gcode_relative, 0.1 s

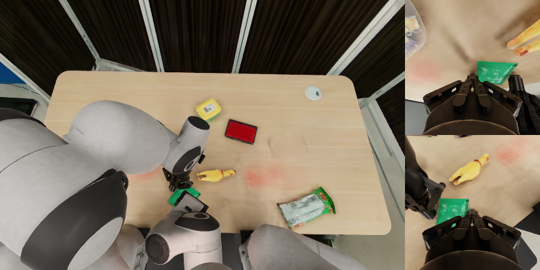R 140 1 24, 36 -25 -90, -55 -84 1, 1. L 206 89 23, -44 29 -85, -55 -84 0, 1. Camera 77 -16 898, 37 0 -93, 2 -100 1

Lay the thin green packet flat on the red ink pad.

T1 G91 G1 X0.7 Y1.8 Z0.1 A0.0 B0.0 C0.0 S0.2
T2 G91 G1 X-1.6 Y-2.4 Z0.0 A0.0 B0.0 C0.0 S0.0
